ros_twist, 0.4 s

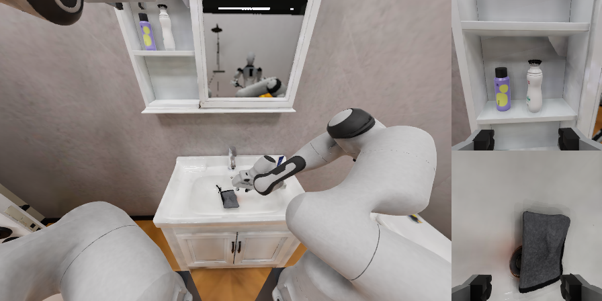R 480 -98 -72, 3 45 -89, -19 88 44, 59. L 461 281 745, 97 -5 -26, -5 -100 1, 55. Camera -98 25 612, 83 -3 -55, -3 -100 0

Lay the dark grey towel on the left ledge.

right_twist: {linear: {x: 0.024, y: 0.069, z: -0.078}, angular: {x: -0.09, y: 0.21, z: -0.01}}
right_gripper: {position: 0.054}
left_twist: {linear: {x: 0.000, y: 0.000, z: 0.000}, angular: {x: 0.00, y: 0.00, z: 0.00}}
left_gripper: {position: 0.056}
